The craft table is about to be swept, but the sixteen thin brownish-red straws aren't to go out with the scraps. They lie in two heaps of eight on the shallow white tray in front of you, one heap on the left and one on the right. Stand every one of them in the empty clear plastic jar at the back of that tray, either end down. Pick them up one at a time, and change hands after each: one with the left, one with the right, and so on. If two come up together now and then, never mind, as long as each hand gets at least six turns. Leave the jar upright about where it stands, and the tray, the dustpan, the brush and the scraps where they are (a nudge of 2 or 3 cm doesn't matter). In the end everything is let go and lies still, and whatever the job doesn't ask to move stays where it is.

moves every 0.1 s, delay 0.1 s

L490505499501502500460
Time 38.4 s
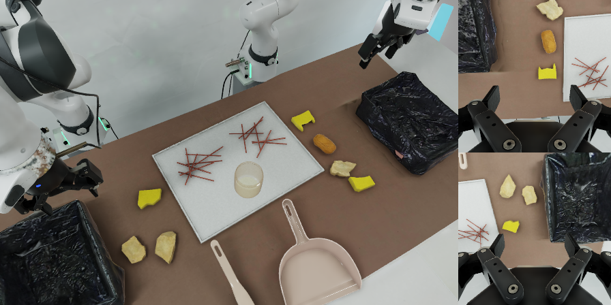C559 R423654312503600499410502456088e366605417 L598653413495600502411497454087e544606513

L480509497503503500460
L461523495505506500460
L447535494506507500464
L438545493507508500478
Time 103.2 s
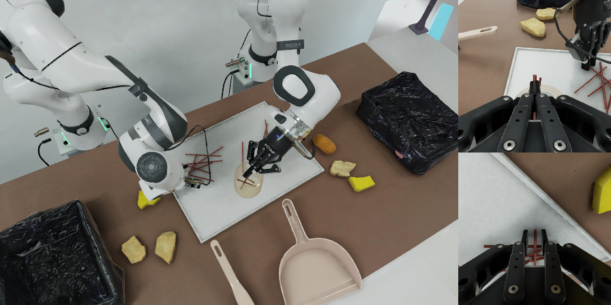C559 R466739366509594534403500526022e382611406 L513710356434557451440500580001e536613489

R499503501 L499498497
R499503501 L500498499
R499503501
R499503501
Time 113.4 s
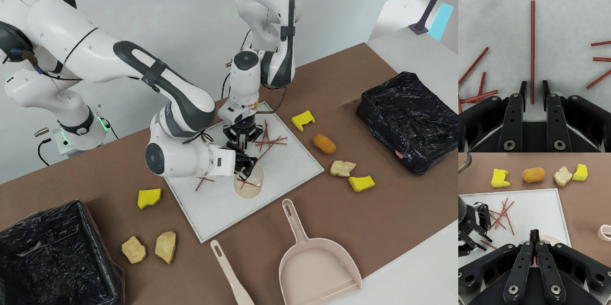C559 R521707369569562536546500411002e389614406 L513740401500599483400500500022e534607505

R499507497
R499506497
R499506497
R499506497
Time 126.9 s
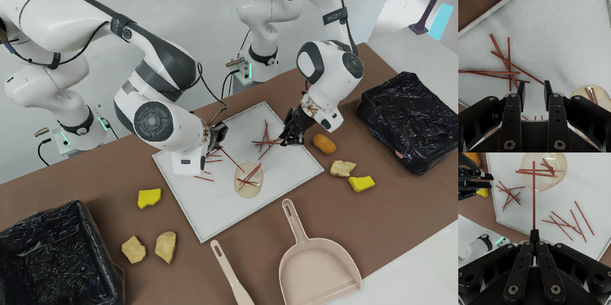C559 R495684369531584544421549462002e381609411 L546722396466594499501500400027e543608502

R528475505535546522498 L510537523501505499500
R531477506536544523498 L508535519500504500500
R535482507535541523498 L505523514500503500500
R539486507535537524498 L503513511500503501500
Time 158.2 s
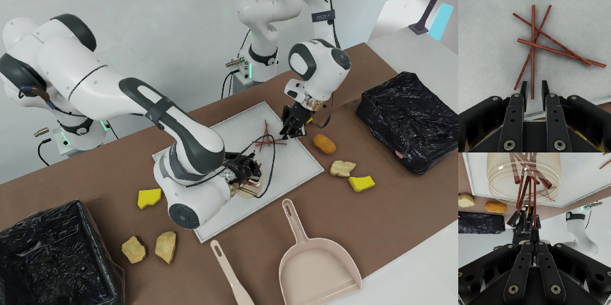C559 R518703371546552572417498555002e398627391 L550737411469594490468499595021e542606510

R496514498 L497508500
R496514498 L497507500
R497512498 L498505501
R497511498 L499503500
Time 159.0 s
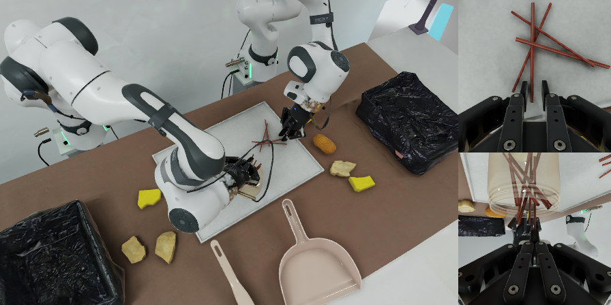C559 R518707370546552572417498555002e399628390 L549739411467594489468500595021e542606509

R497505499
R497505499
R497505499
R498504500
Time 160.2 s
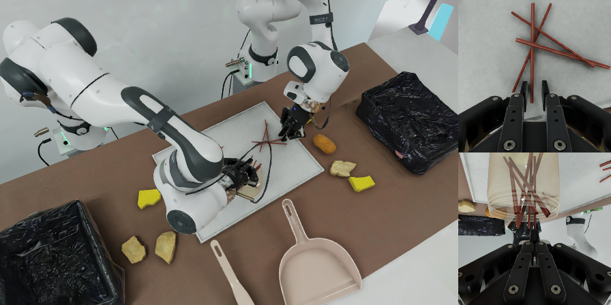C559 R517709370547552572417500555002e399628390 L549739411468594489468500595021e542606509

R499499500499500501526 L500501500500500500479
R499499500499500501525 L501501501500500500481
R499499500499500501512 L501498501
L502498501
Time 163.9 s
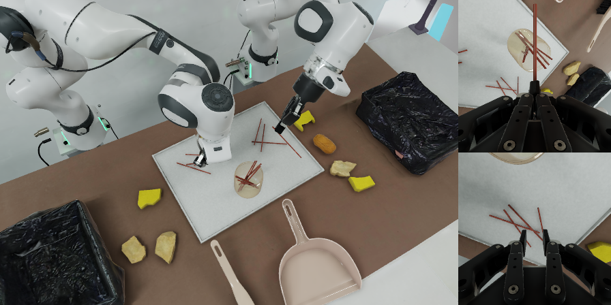C559 R484717376489599513452506413027e388611413 L534683377452579462488451414002e538605516

R483541500496484503500 L466487453522461535499
R487537500498490502500 L460489451521465533499
R491532499499494502500 L455491449520469532499
R497521497500496501500 L453494452517475527499
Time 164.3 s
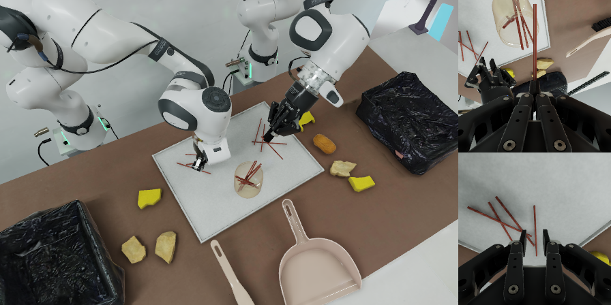C559 R478728377485599506464500407027e388611414 L524679367443569456537474411002e539606510

R501513496500497501500 L453496455514481522499
R504507495 L462497462510487516499
R505505495 L469497468507491512499
R505505495 L481496476504495508499
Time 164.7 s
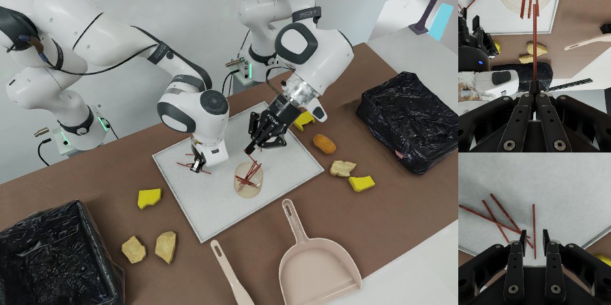C559 R477731378484599505465499406027e389611413 L512679358438563453557494418002e539608503

R505505495 L489496482503497505499
R505505496 L494495486502498504499
R505504496 L495495488501498503499
R505502497 L495495490501498503499
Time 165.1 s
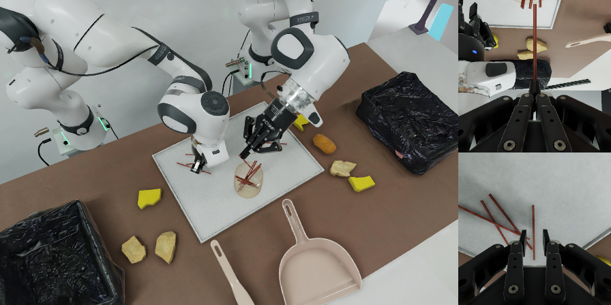C559 R477732377484599505466499406027e389612413 L509679355437562453559498419002e540609500

R504500497 L495496490501498503499
R502499498 L495497491
R500498499 L496499492
R498498501 L497500495
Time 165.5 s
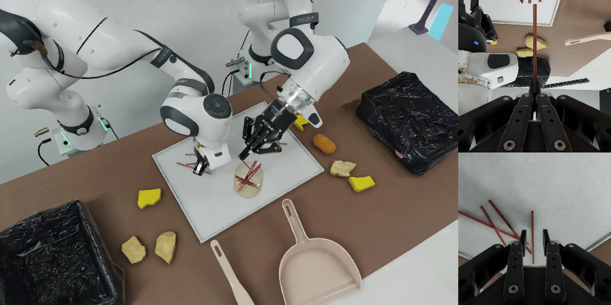C559 R479733376484599505467500406027e390613412 L508678353437561453560500420002e540609499

R497498502 L499500498
R497498502
R497498501 L501499502
R498498501 L501499502
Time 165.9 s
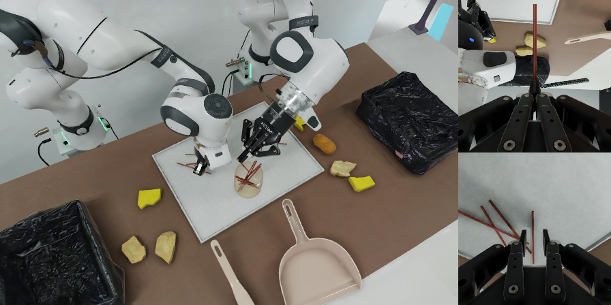C559 R479733376484598506467500406027e391613412 L508679352436561452560500420002e540609497

R498498500 L501499502
R499498500 L501499502
R499498500 L501499502
R499498501 L501499502
L501499502
L501499502
L501499502
L501499502
L501499502
L500499502
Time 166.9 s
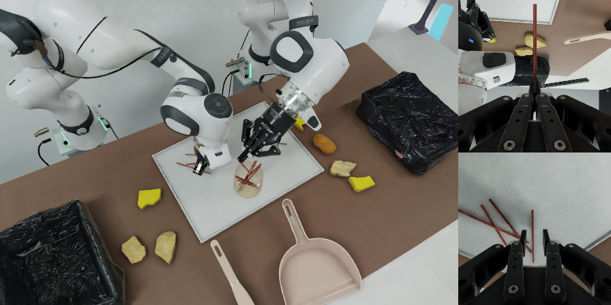C559 R478732376483598505467500406027e390613412 L508679352436561452560500420002e540609498

L500499502
L500500502
L500500502
L500501502
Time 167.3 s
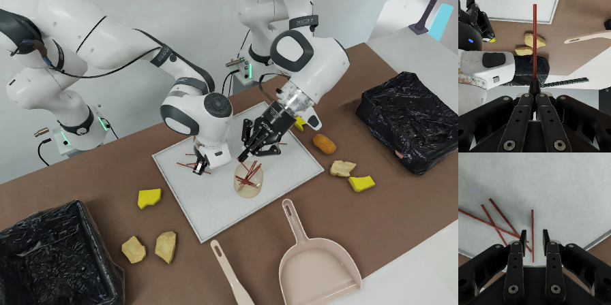C559 R478732376483598505467500406027e390613412 L508678352436561452560500420002e540609498

L500501502
L500501502
R500502501 L502511504
R502503502 L504520505
R505507502501500499500 L506532506500501499499
R507511502 L508540506
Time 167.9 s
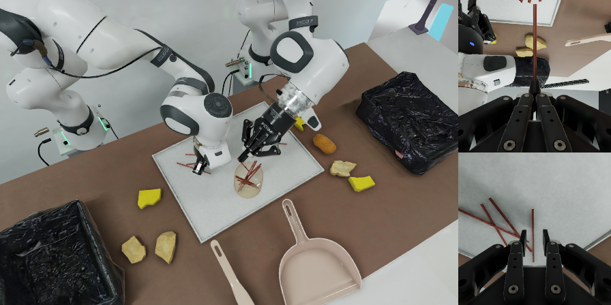C559 R478732377483598505467500406027e390613412 L508681353436561453560501420002e540609498

R507515501 L509545505
R507518501 L509548503
R508519500 L509547500
R508518499 L508543498
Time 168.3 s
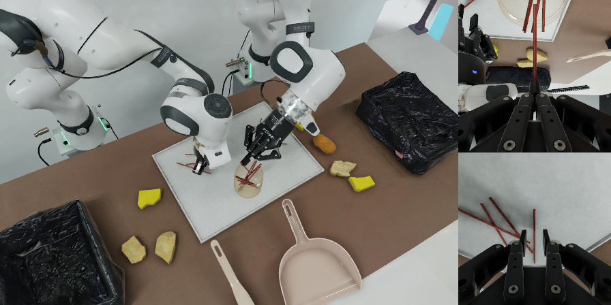C559 R478735378483598506467500405027e391613412 L511694357437562453560501420002e541610496

R508515498 L506533496
R508513498 L505528495
R508511498 L505523495
R508510497 L504521495
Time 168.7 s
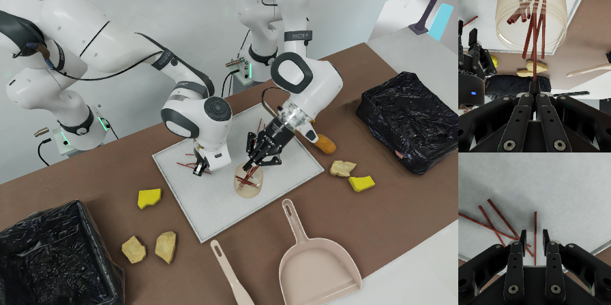C559 R478736378483598506467500405027e391613411 L512701357437562453560501420002e542611494

R508509497 L503517495
R508510497 L503516495
R508510497 L503515494
R508510497 L503515494
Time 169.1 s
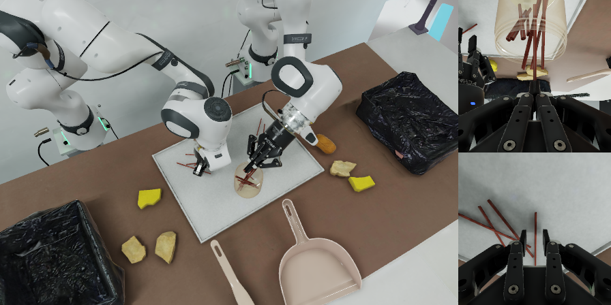C559 R478737378483598506468500405027e392613411 L513705358437562453560501420002e542611493

R508510497 L502514494
R508510497 L502513494
R506510498 L502513494
R505507498 L501511494
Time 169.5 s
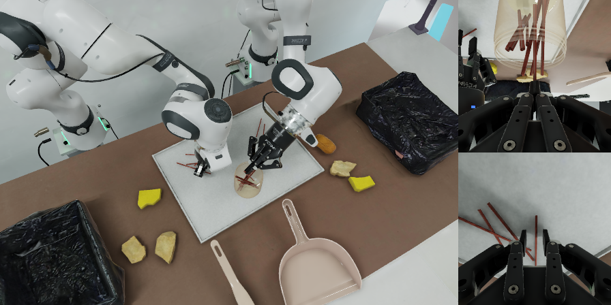C559 R479738378484598506467501405027e392614411 L514707358437562453560501420002e542612492

R504504498 L501509494
R503503497 L501508494
R503504497 L501507493
R503504497 L501507493
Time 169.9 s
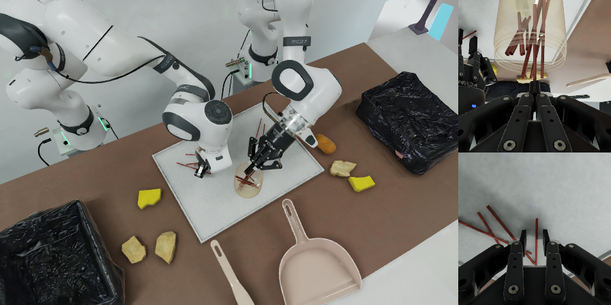C559 R479739378484598507467501405027e393614410 L514708358437562453560501420002e543612491

R503504497 L500506494
R503504498 L499503494
R503504498 L499500494
R503504498 L498497494
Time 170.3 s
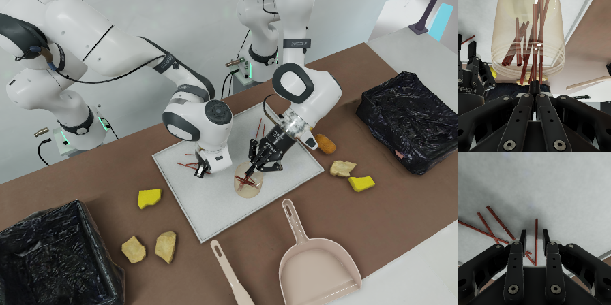C559 R479739378484599506467501406027e393614410 L514710358437562453560500420002e543613490

R503504498 L499497496
R502504498 L499498498
R502504498
R502504498
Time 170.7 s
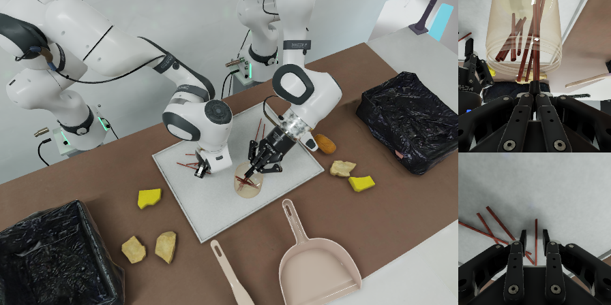C559 R479739378484599506467501406027e393614410 L514710356437561453559500420002e543613489

R502504498
R502504498500499500473 L500500501501500500521
R502504498500499500473 L500500501501500500521
R502504499500500500474 L500500501501500500519
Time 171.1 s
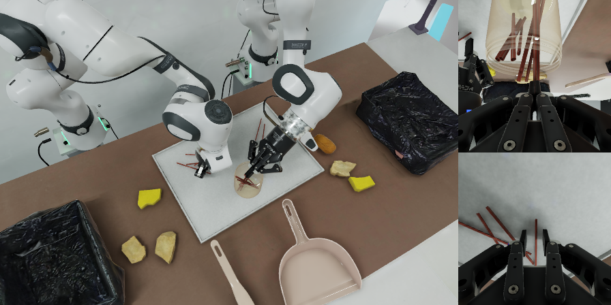C559 R479739377484599506467500406018e393614410 L514710356437561453559500420009e543613489

R502504502501500500490 L500500501501500500507
R502503503
R502503503
R502503503
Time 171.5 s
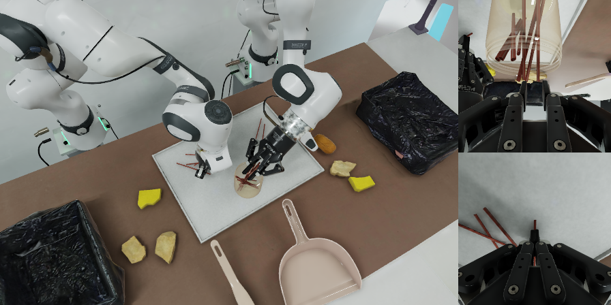C559 R479739377484599505467500405002e393614410 L514710356437561453559500420022e543613489

R502503503
R502503503
R502503503
R502503503
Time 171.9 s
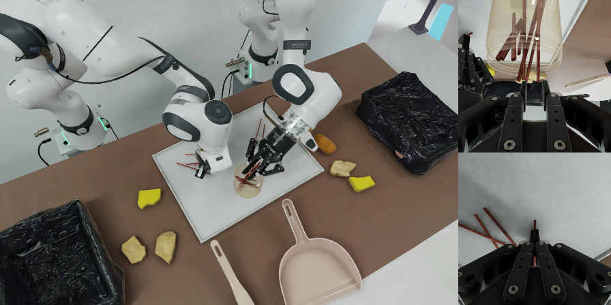C559 R479739377484599505467500405002e393614410 L514710356437561453560500420022e543613489

R502503503 L501494504498505495500
R502503503 L502487508496508491500
R502503503 L503479516492516483500
R502503503 L504473525489523476500
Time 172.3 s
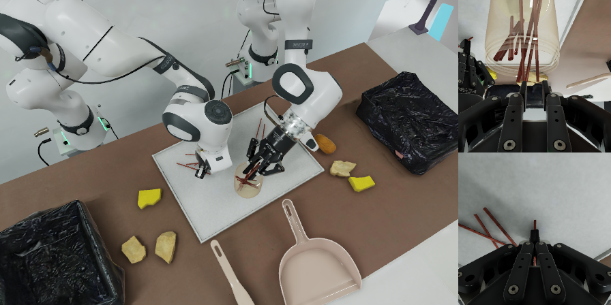C559 R479739377484599505467500405002e393614410 L515709357438564455556496417022e543613490

R502497502 L504473534487530472500
R503490502500500499499 L504476540487533470500
R504478501498500491498 L505485545488536470500
R505466500495500483499 L506493549489538471500
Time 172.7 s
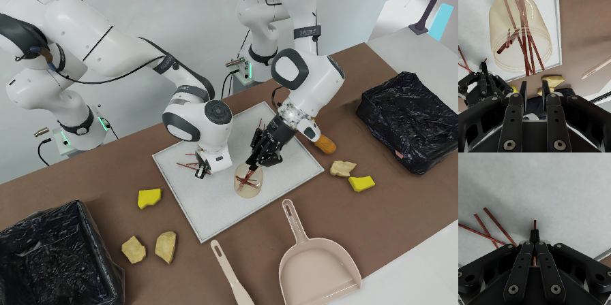C559 R480739376485599505467500405002e392614411 L516702362446576464526474407022e541610496

R504452499494498476498 L506499550490540472500
R496442500494497473498 L506503550491541473500
R492433497496493471499 L506505550493543474500
R492429493497490471499 L506507550494543475500
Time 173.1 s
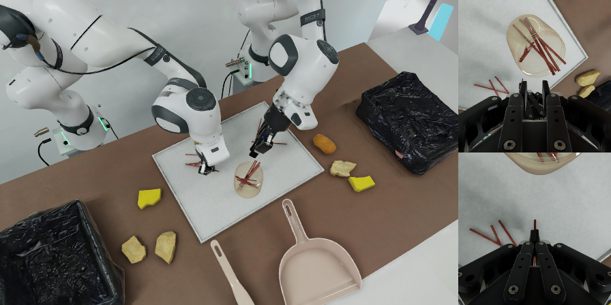C559 R487730374508600500469502405002e385610416 L518702373457587475479464409022e539608502

R497429489499486473499 L506509549496544477500
R502430486501483475499 L507511549498545478500
R511434485502480476499 L507513549500546480500
R518438486503477476499 L507515548501546482500
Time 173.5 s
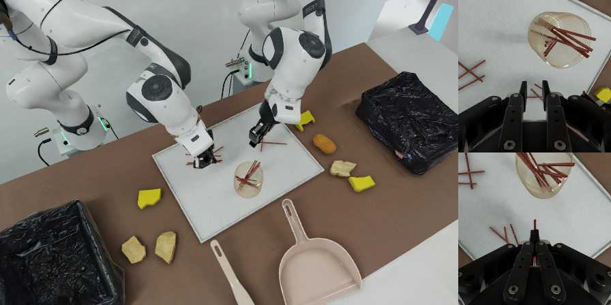C559 R489711370535594503484509402002e374605424 L520705383471595488435471430022e538607506

R528442489503475475499 L507517548502546484500
R535444492504474473499 L507519548504547485500
R543448496503474471498 L508523548506546486500
R550453497502474470499 L508525548507546487500
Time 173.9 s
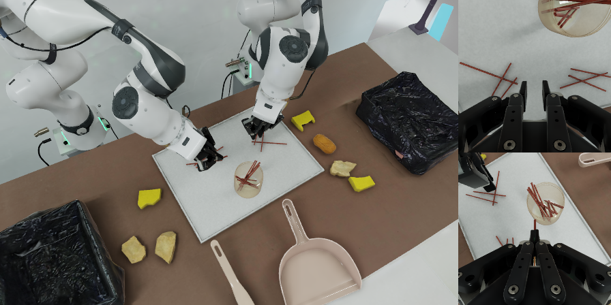C559 R496695365555582515509513401002e372605423 L522710394485599501407486467022e536607507

R558461502501476470498 L508531547508544489500
R564465506500478471499 L508537547509542491500
R564473512500482475499 L507542542509533494500
R561477517499485478499 L506546538508525496500
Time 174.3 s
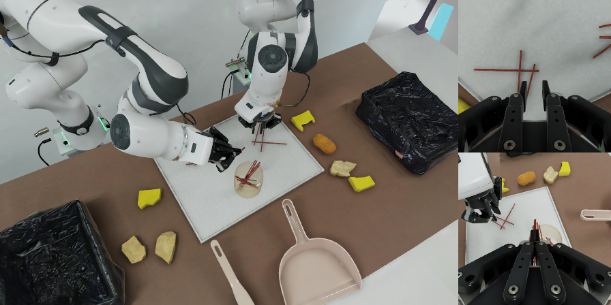C559 R512686365571563531535507407002e378607417 L524721406500599513401499512022e536607507

R551481518500489483499 L505542527505516498500
R541482518500492487499 L503537519502510499500
R527481513500495491499 L502525512501507499500
R517480509500497492499 L501515509500505500500
